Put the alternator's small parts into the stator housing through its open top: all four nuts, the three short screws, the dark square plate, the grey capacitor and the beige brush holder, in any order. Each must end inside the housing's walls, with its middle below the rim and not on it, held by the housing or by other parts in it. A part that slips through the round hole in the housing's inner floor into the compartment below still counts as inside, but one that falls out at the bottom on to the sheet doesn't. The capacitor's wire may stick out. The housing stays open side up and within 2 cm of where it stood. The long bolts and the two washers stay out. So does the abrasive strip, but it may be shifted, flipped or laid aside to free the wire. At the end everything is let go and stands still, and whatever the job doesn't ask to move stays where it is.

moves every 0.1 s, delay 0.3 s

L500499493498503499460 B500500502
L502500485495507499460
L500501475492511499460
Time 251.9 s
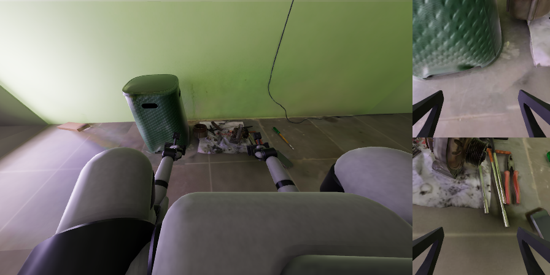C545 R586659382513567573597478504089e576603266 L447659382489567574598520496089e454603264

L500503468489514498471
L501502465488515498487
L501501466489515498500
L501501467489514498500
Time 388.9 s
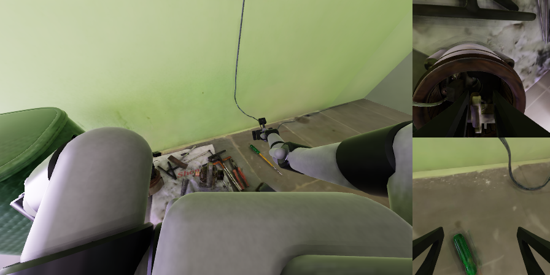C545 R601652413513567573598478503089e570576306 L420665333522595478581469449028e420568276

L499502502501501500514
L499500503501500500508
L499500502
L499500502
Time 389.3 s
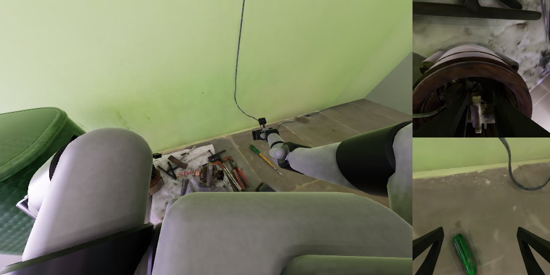C545 R601652413513567573598478503089e570576306 L420668333523595478581469449031e421569276

hold
hold
hold
hold
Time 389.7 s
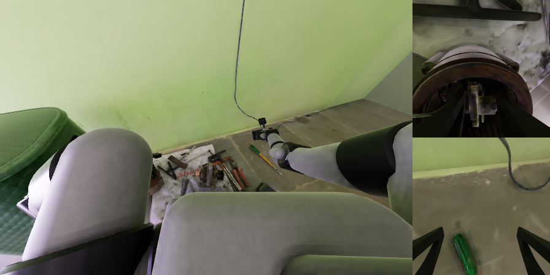C545 R601652413513567573598478503089e570576306 L419667334522595479581470449036e420569276

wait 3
L499492502
L499482504
L498469506
L495462506
L495462496
L496464485
L494473480
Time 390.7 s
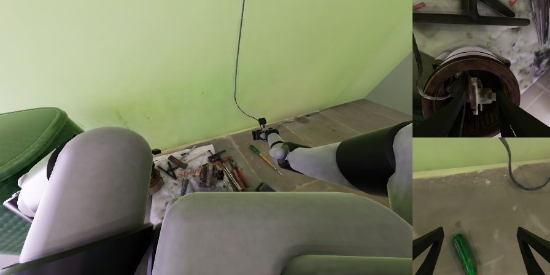C545 R601652413513567573598478503089e570576306 L419657337523596481580471448036e417563274

L492483480
L494493487
L498499493
L499501497
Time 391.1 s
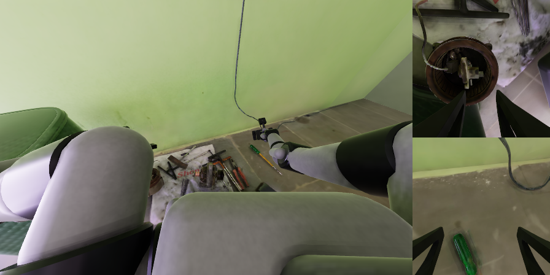C545 R601652413513567573598478503089e570576306 L418645332523595480580470448036e413554271

L500502498
L500502498
L500501498
L501501498
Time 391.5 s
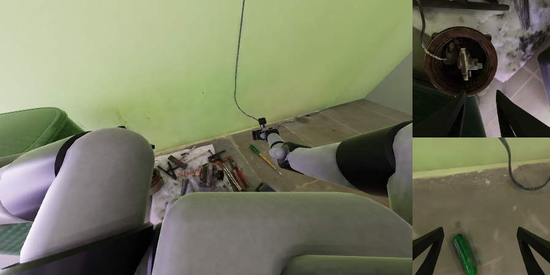C545 R601652413513567573598478503089e570576306 L417644330522595480580470448036e412552270

L501502498
hold
hold
hold
hold
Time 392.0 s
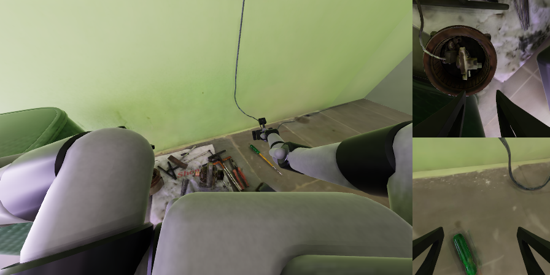C545 R601652413513567573598478503089e570576306 L417644330522595479581470449036e412552270

hold
hold
hold
hold
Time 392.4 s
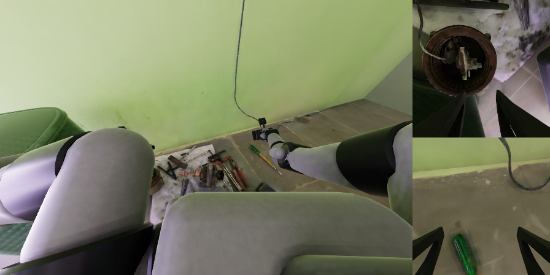C545 R601652413513567573598478503089e570576306 L417644330522595479581470449036e412552270

hold
hold
hold
hold
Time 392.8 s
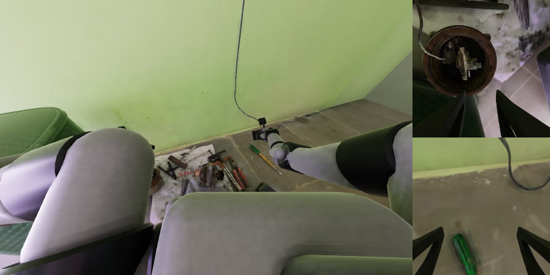C545 R601652413513567573598478503089e570576306 L417644330522595479581470449036e412552270

hold
hold
hold
hold
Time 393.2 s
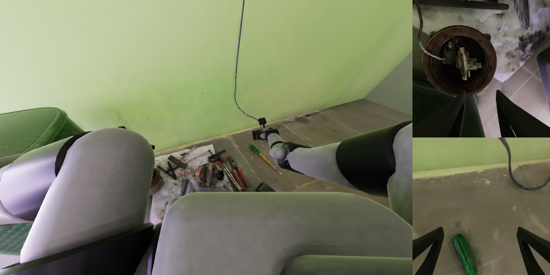C545 R601652413513567573598478503089e570576306 L417644330522595479581470449036e412552270

done
